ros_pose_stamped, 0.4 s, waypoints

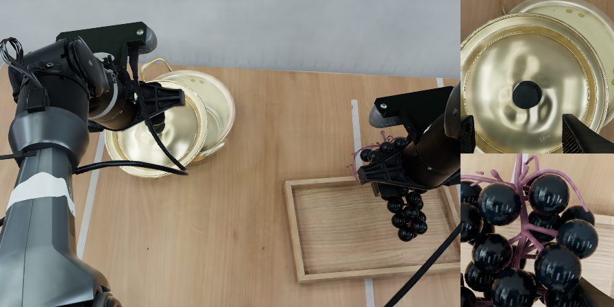R 286 -174 104, 11 5 -99, 26 -97 -2, 65. L 335 202 161, 40 -10 -91, 11 -98 16, 56. Camera -1 47 707, 46 4 -89, 8 -100 0
right_pose: {position: {x: 0.2860, y: -0.1736, z: 0.1036}, orientation: {x: -0.990, y: -0.130, z: -0.057, w: 0.018}}
right_gripper: {position: 0.0652}
left_pose: {position: {x: 0.3349, y: 0.2025, z: 0.1614}, orientation: {x: 0.975, y: 0.070, z: 0.202, w: 0.066}}
left_gripper: {position: 0.0555}

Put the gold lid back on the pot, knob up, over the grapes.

right_pose: {position: {x: 0.2860, y: -0.1736, z: 0.1033}, orientation: {x: -0.990, y: -0.130, z: -0.057, w: 0.019}}
right_gripper: {position: 0.0549}
left_pose: {position: {x: 0.3640, y: 0.1971, z: 0.0941}, orientation: {x: 0.974, y: 0.069, z: 0.209, w: 0.061}}
left_gripper: {position: 0.0561}
